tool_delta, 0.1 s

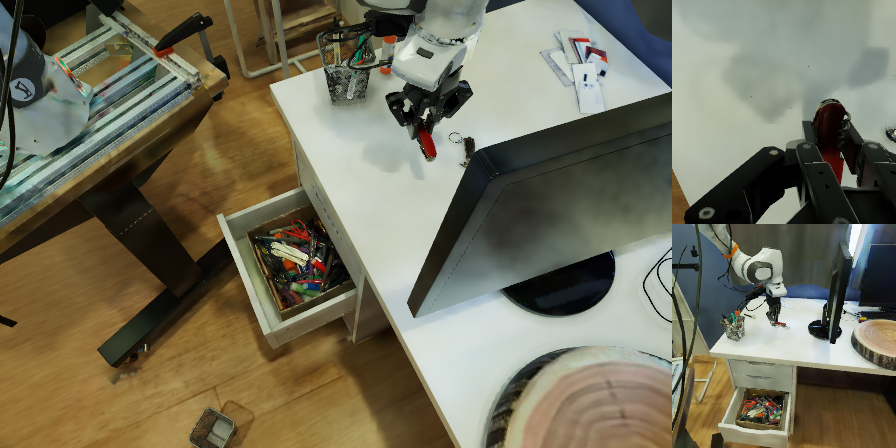R 143 576 480, 1 100 -1, 98 0 21, 24. Camera 662, 0 89 46, 100 0 0

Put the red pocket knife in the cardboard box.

R497378502503501475476
